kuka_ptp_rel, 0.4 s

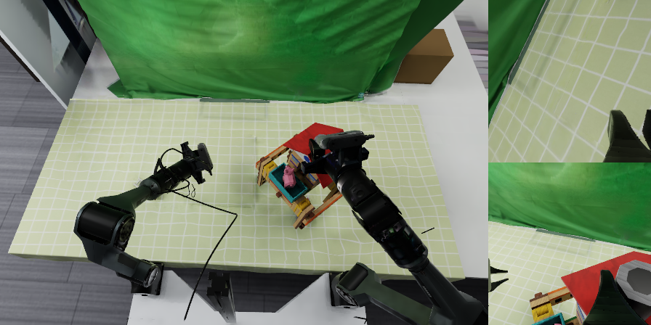R joints 45 55 -72 -32 51 35, 270 -160 404, 86 28 -43, 31 -95 -2, 32. L joints -17 94 -40 33 -13 22, 387 163 87, 70 -32 -63, -71 -42 -57, 20. Camera -83 -6 977, 45 3 -89, 5 -100 0

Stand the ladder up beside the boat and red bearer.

R: PTP_REL {A1 -4.18, A2 -6.79, A3 13.90, A4 2.40, A5 -7.49, A6 -1.10}
R: GRIP(0.0)
L: PTP_REL {A1 4.10, A2 -5.12, A3 -3.34, A4 -6.81, A5 31.41, A6 39.87}
L: GRIP(42.7)
